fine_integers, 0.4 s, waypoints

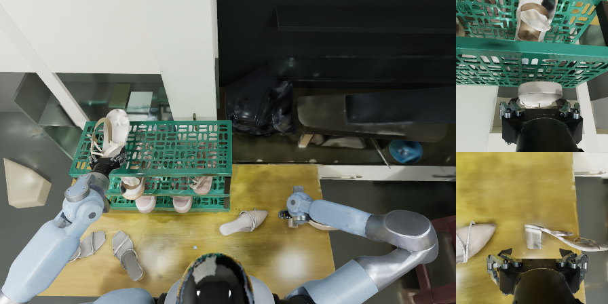R 379 -326 127, 11 -15 -98, -8 -99 15, 102. L 512 393 520, 89 9 -45, -11 99 -1, 78. Camera 22 -17 1361, 49 0 -87, 1 -100 1
37876,-32610,12695,29838,-1022,1802,10232,51164,39285,51977,-1182,20377,584,7845

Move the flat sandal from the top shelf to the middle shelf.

37883,-32599,12700,29830,-1014,1807,10340,34737,40197,54222,237,19913,-1108,3702
